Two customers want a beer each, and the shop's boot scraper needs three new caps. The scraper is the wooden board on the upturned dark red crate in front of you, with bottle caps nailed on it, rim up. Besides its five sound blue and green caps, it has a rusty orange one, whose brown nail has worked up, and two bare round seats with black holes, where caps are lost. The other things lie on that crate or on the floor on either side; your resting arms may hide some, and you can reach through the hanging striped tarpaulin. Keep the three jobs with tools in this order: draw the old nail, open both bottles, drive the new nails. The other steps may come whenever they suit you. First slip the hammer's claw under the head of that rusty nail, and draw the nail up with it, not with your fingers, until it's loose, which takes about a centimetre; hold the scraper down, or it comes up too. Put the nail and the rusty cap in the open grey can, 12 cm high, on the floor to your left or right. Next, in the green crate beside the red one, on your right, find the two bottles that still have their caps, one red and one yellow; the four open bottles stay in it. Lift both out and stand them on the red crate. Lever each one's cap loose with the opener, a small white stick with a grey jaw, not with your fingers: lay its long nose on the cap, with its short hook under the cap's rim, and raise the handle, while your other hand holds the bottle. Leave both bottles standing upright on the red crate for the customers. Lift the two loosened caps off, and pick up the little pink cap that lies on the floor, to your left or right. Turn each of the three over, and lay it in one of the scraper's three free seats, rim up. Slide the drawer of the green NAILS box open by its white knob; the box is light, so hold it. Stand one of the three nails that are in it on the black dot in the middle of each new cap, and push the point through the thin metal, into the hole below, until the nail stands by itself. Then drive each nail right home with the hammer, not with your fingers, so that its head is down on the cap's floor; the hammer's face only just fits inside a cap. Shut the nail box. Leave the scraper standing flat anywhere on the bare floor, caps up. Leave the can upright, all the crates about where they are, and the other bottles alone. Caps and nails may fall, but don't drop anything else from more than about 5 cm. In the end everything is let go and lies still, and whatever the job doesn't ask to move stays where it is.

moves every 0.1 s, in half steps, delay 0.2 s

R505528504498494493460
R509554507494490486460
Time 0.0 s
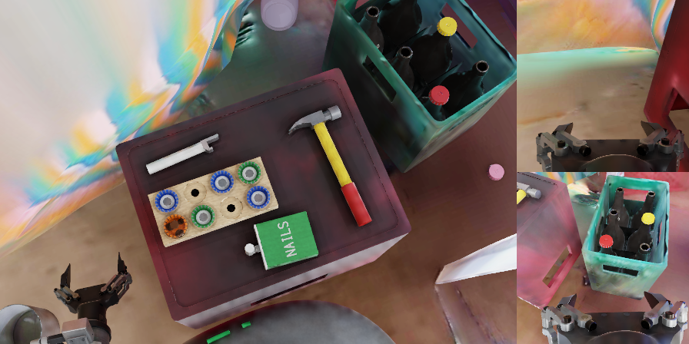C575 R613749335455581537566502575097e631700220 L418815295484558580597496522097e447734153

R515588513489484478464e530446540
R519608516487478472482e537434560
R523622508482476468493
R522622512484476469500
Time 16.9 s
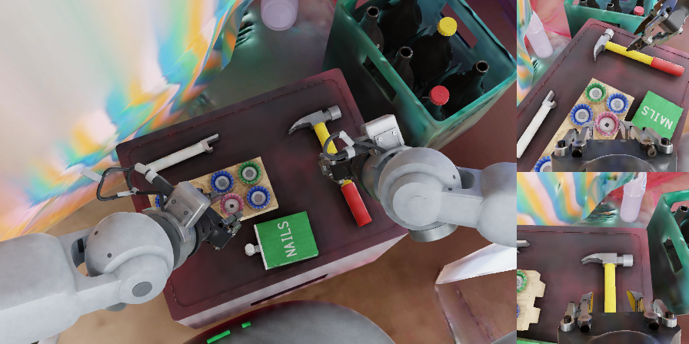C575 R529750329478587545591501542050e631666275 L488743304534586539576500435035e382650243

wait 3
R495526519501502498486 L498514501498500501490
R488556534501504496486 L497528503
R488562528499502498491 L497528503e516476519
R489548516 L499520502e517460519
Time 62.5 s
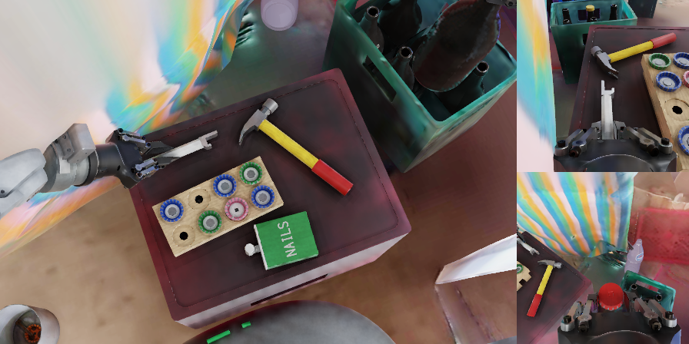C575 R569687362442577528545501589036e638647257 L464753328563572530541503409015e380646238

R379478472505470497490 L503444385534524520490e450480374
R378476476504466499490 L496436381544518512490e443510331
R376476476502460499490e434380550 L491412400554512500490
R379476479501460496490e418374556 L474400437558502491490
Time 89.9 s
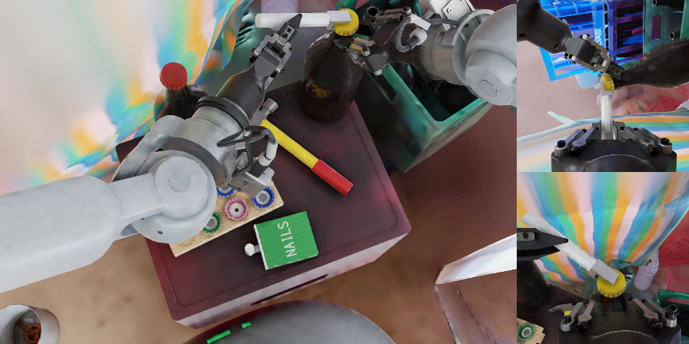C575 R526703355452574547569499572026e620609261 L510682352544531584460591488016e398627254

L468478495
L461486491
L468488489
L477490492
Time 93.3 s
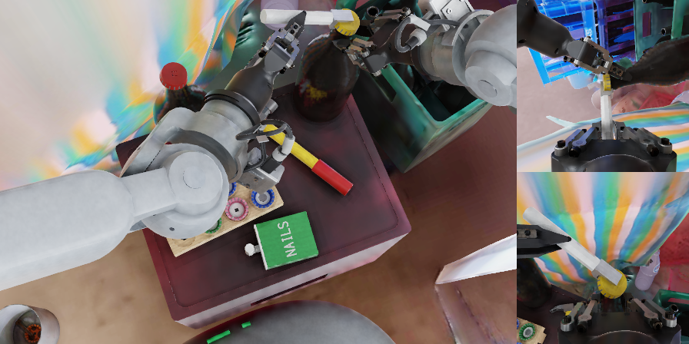C575 R526703355452574547569500572026e621609261 L512681352542536583452587486015e403619254

L468478495
L464480494
L469484493
L479488494
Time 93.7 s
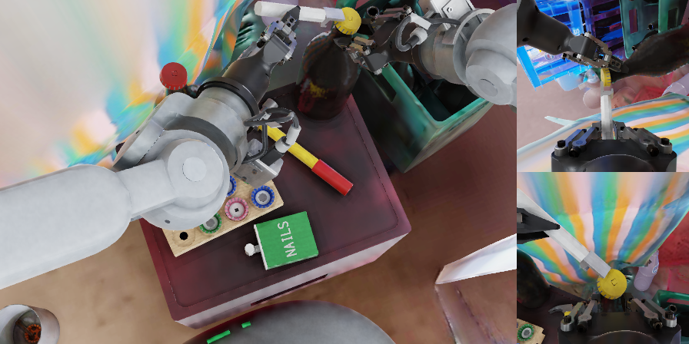C575 R526703356452574547569499572026e621609261 L507676351539540583447584484015e404612249

L484492498
L492496498e501488490
L494498500e504488493
hold
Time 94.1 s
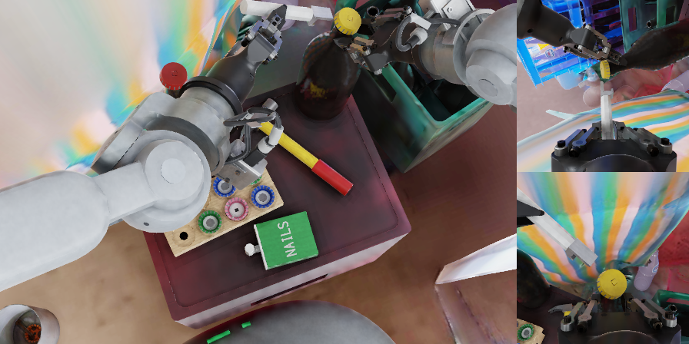C575 R526703356452574547569499572026e621609261 L504675350539540583447584484015e402611246

hold
hold
hold
R500500500498500499531
R500500500498500499530
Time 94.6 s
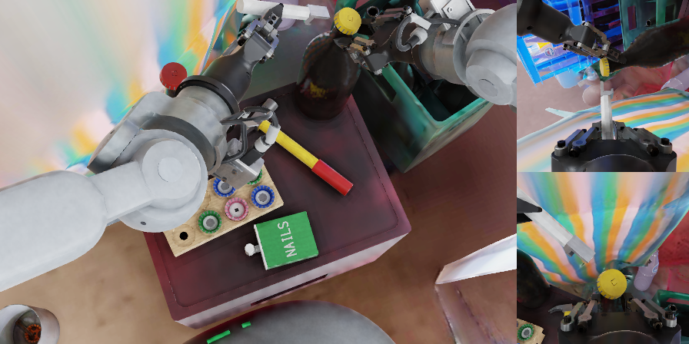C575 R526703356452574547569499572026e620609261 L504674350539540583447583484015e402610245

R500500500500500500526
R502508494498500499509
R502510494
R502510494
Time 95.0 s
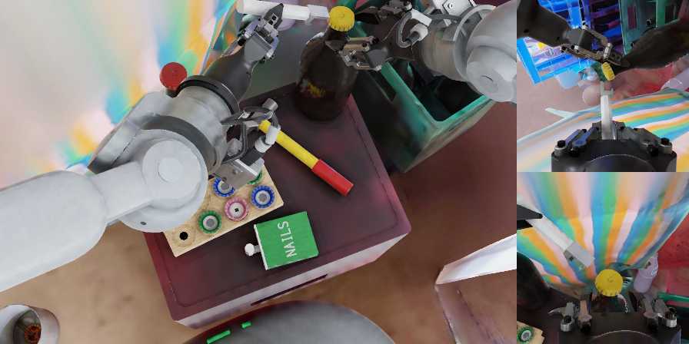C575 R525701357452573548569499572055e620609261 L504674350539540583447583484015e402610245

R502510494
R502510494
R511496484 L501516475487504496490
R521484477 L501530452471508492490
R531462471498490501500 L500542427456510488490
R538450467498482501500 L504554410444510484490
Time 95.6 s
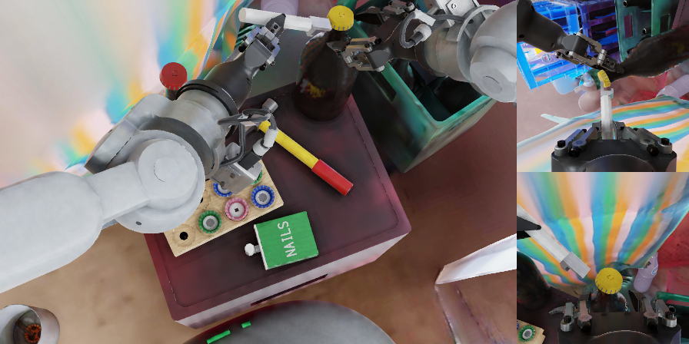C575 R527699355451573547569500572055e622609258 L504679345543548576449583476015e399611244

R534456491498466506500e503494474 L521566410441506479490
R523468508498450508500e500510523 L537574421442500476490
R525480523495446509500 L548580432445490472490e488570542
R515476529497444512500 L553580442447480473490e494582552
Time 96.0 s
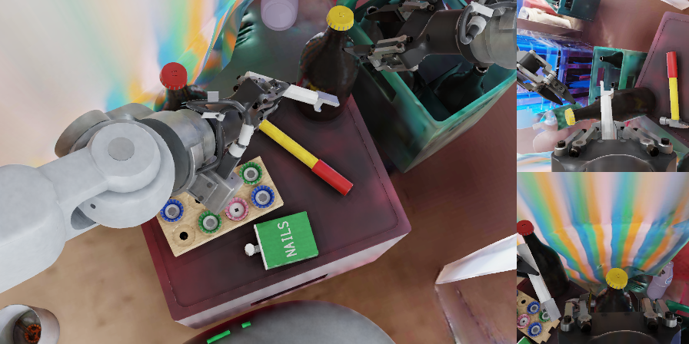C575 R531690349438572530546503589055e623609254 L509693326554568549458572445015e394617243

R512480530497456510500 L550580446447472475490
R508482529498466508500e491538568 L544576452448468477490
R505488518501476504500e496532551 L543578452447470481490
R501488517501484504500 L545582450445472482490
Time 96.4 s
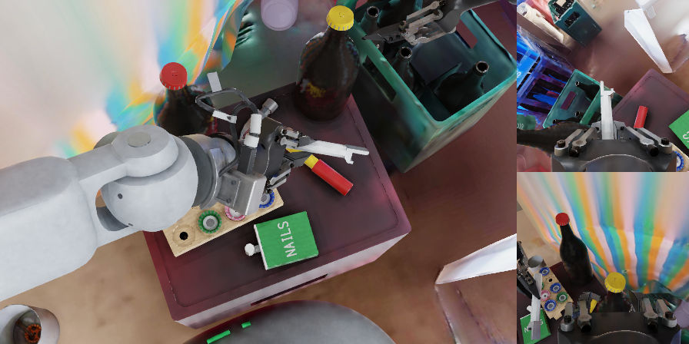C575 R533686352427568503511508599055e622614267 L519710314560573532485550415015e394632252

R502496507499492502500 L554588457447476481490
R503502505 L562594457450480480490e531576544
L555590468461486485490e535560539
L541584478472492490490
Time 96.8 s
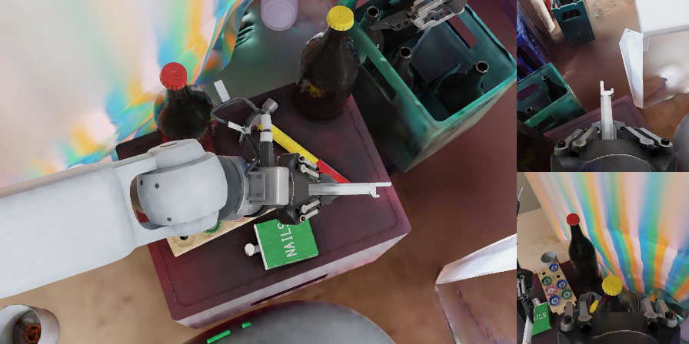C575 R533684354426567498504507600055e620617272 L530728303567573514506513401015e398647261

L521568491485496494490
L506556502495498496490
L498556506
L498568501
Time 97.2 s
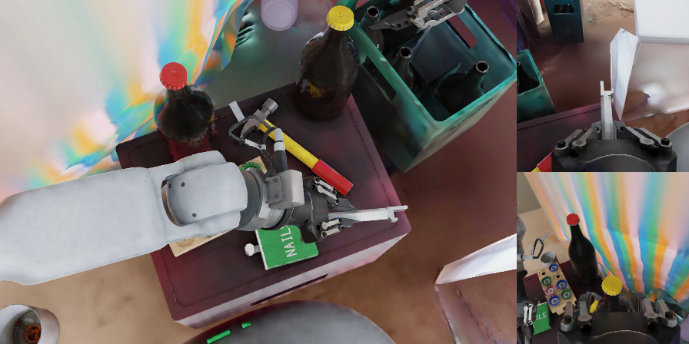C575 R533684354425567498504507600055e620617272 L536742300570571507509501400015e403657266

L498574499
L498576501
L497552503
L497530503
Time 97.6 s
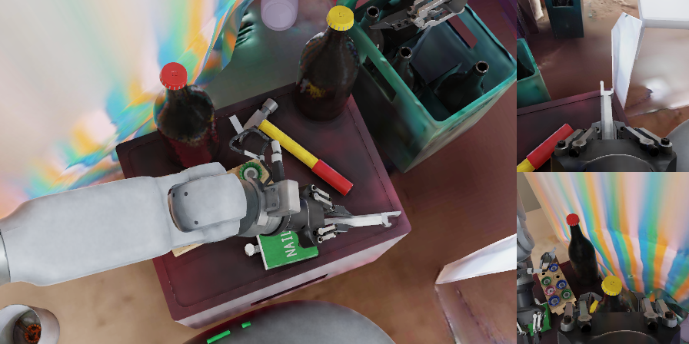C575 R533684354425567498504507600055e620617272 L536755300570571507509500400015e405664266

L501512504
L499510502
L499506502e497516495
L499504502e497516495
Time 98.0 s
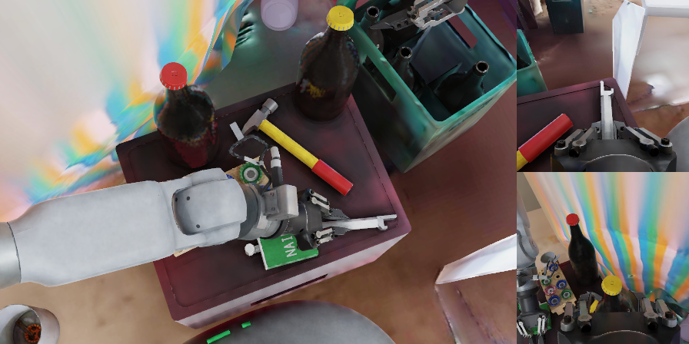C575 R533684354425567498504507600055e620617272 L536759300570571507509500400015e406667267

hold
hold
hold
hold
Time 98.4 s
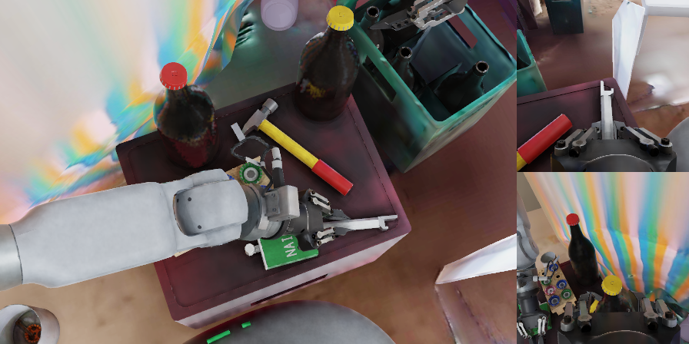C575 R533685354425567498504507600055e620617272 L536760300570571507509500400015e405669267

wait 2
R500500500500500500496 L498502501499500502522
L498502501499500502522
L500500500500500500518
L502498499500500500505
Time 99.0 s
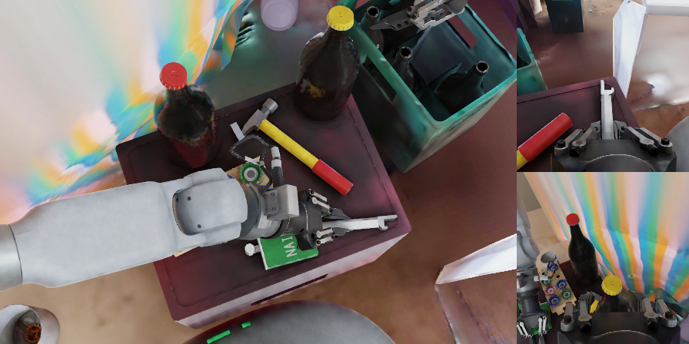C575 R533685354425567498504507600053e620617272 L536760300570571507510500400031e405669266

hold
hold
hold
R478522506500500508500 L486482498
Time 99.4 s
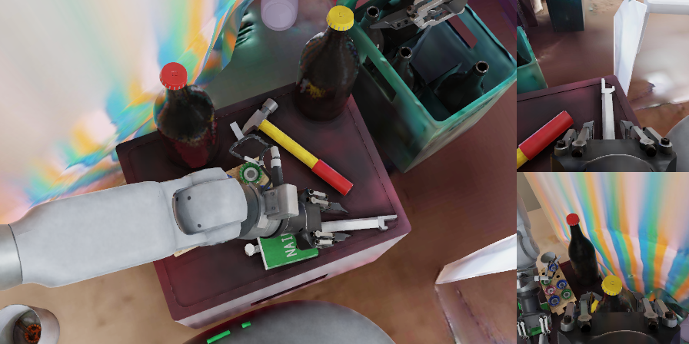C575 R533685354425567498504507600052e620618273 L536760300570572507510500400036e404668266

R454542510500500516500 L470466496
R454542502499500512500 L462458496
R463526498 L465458492
R478506498 L481474495
R491502495 L495490496
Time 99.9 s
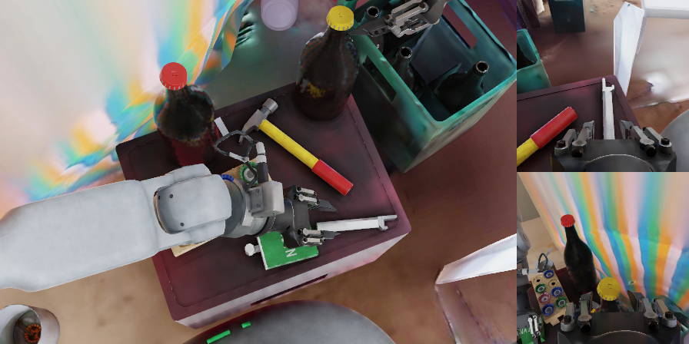C575 R525692356421561499505507600052e620621276 L529753300569572507510500400036e400664263

R496498499 L502498494
R496498499 L501498496
R498496501
R498496501
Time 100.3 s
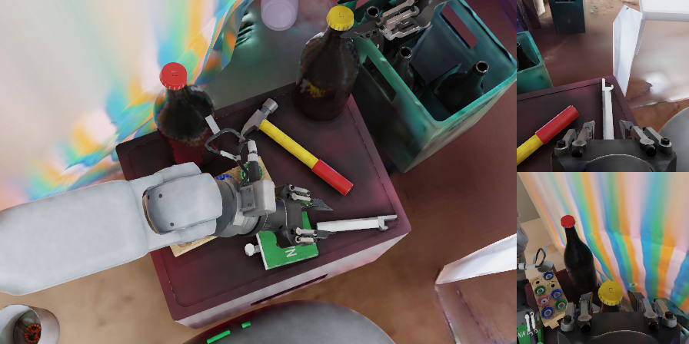C575 R524693355421561499504508600052e620621277 L528752299570572507510500400036e398662262

R498496501
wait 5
R500500500500500500460 L500500500500500500515
R500500500500500500460 L500500500500500500515
R500500500500500500460 L500500500500500500510
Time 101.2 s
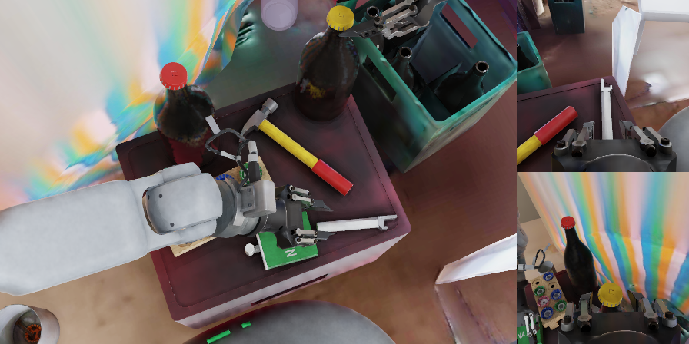C575 R524692356421561499504507600041e620621277 L528752299570571507510500400040e398662262

R500500500500500500467
R500500500500500500467
R500500500500500500467
hold
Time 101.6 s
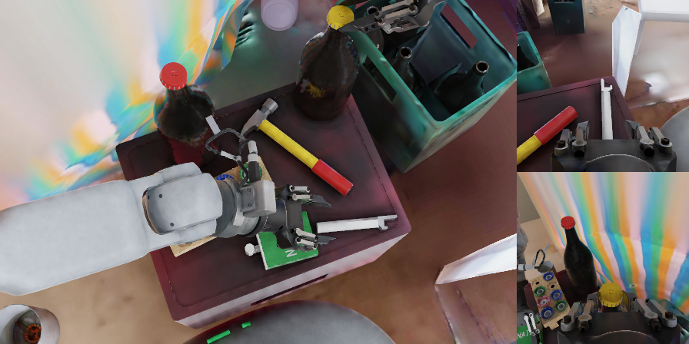C575 R524692356421561499504507600035e620620277 L528752299570571507510500400050e396663259

R501480498 L488486497507494490500
R499462498 L474470495514486481500
R482450466484508514490 L454456487519478470500
R469450433466516524490 L448442479523476461500
R456474411454518531490 L434442477521474456500
R447492408450518532490e556584462 L431442481518476451500e432548356
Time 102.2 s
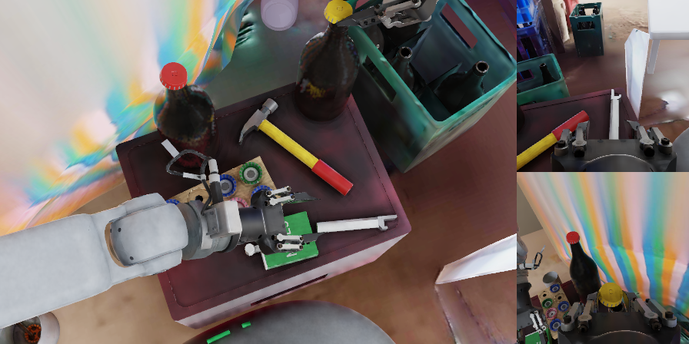C575 R521683349416554497509520598035e623623273 L519742300580553528525512404050e384667244

R438512410448518531490e547586474 L419448486510480449500e451544364
R427516413448516531490 L409450491504484447500
R425534413444516524490 L399456497504490447500
R424542416443516519490 L394464493502494449500
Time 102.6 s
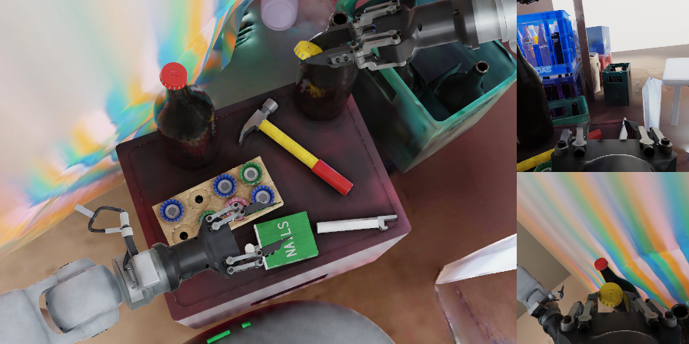C575 R509682334405532495514556582035e632636267 L504728296589516542542507409050e372674219

R426552415441516517490e501522511 L411478498504496462500
R428560416441516517490e498524516 L433490502508498473500e504538464
R434568417441512517490 L444488501509500475500e507548467
R437558420442510521490 L441486504509498475500
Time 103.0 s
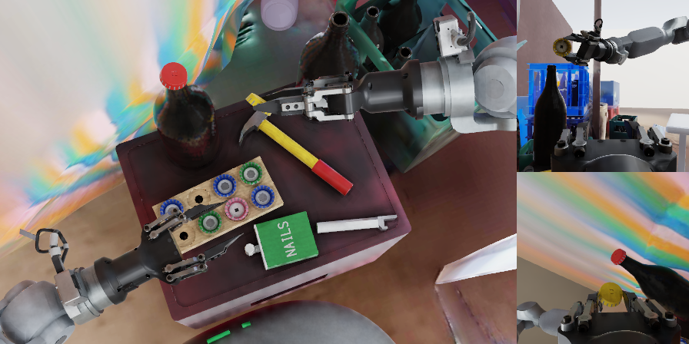C575 R494692320402517499515586549035e632643270 L488720294589485543543497410050e371679206

R442546432445510526490 L438484506509498474500
R443550428447504527490 L434482506512498470500
R451548437456500523490 L447486512510498478500
R460538449466498518490 L461494512508496486500
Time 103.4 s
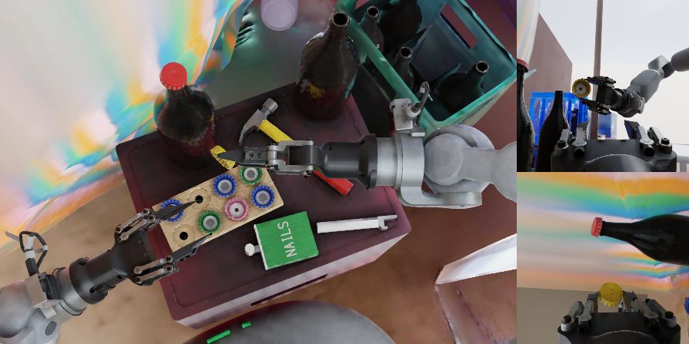C575 R483703307400498505499600508035e625646282 L476714294584464540541495409050e374692198

R471524469478500513490e462542547 L482498505504498493500e518534480
R481518480485500508490e481540524 L493504502
R491504493492500506490 L498502501
R497500497 L499504502
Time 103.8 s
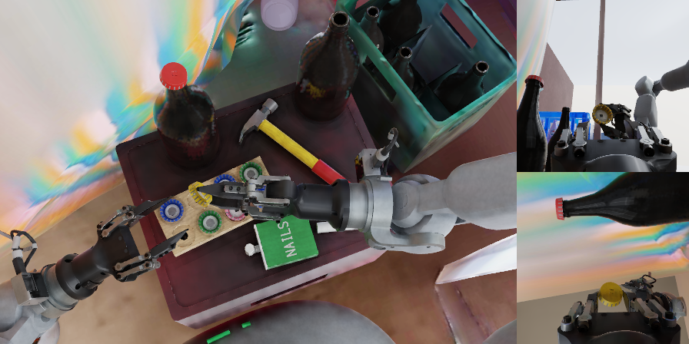C575 R477710299401489506488599489035e615651296 L471713295581457539542496409050e378700194

L500506500
L500506500
L500504500
L500504500
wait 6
